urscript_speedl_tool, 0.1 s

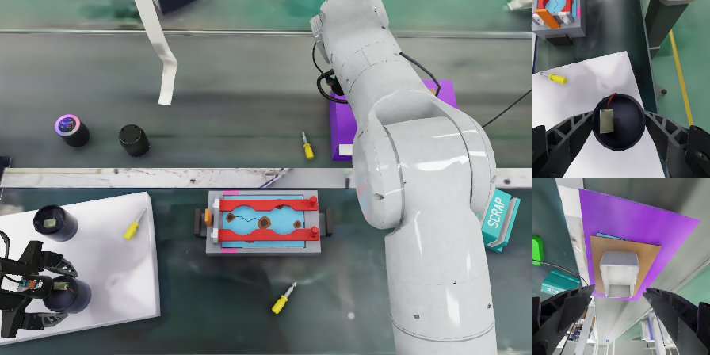R 257 696 469, 49 87 9, -17 0 99, 78. L -354 750 83, 34 94 -3, -9 0 -100, 62. Camera 859, 1 92 38, 100 -1 0

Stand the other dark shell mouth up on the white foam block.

speedl(in_tool([0.000, 0.000, 0.000, 0.00, 0.00, 0.00]), a=5) # right
rq_move(0) # right
speedl(in_tool([-0.025, 0.000, 0.067, 0.00, 0.00, 0.00]), a=5) # left
rq_move(96) # left
